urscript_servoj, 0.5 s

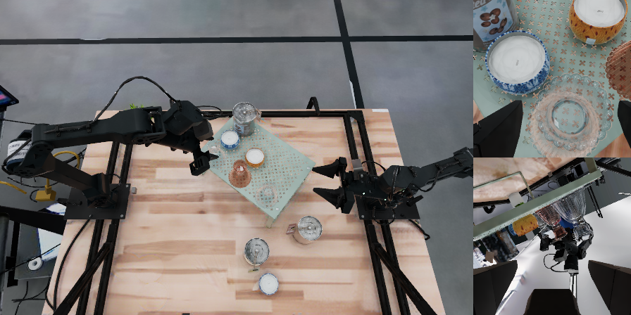R joints 17 11 4 4 27 27, 9 -213 216, 18 98 -5, -88 18 44, 80. L joints 15 80 71 -39 -1 1, 102 86 234, 18 -61 -77, -96 -26 -1, 57. Camera -255 10 934, 42 1 -91, 0 -100 0
servoj([0.2930, 0.1847, 0.0756, 0.0658, 0.4794, 0.4660]) # right
rq_move(0) # right
servoj([0.2611, 1.3940, 1.2335, -0.6876, -0.0095, 0.0143]) # left
rq_move(71) # left

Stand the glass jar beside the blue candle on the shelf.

servoj([0.2617, 1.2991, 1.2625, -0.8166, -0.0094, 0.0141]) # left
rq_move(70) # left
